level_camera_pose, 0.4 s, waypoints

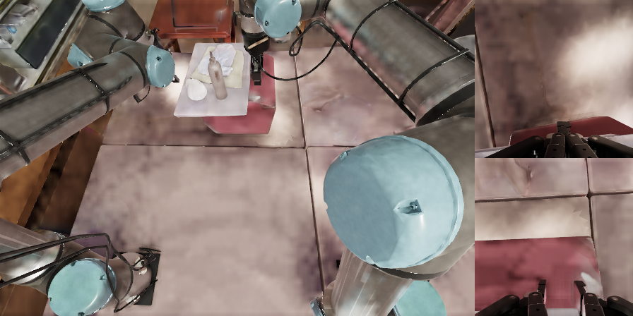R 56 505 533, 9 100 0, -10 1 -99, 35. L -229 532 560, 20 95 22, 9 -24 97, 0. Camera 754, -2 90 43, 100 2 0
R514626383509600500490501401035 L443633390520595522509476597000

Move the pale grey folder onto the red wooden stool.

R534609377510600500490501401088 L437615370511588545505454589040
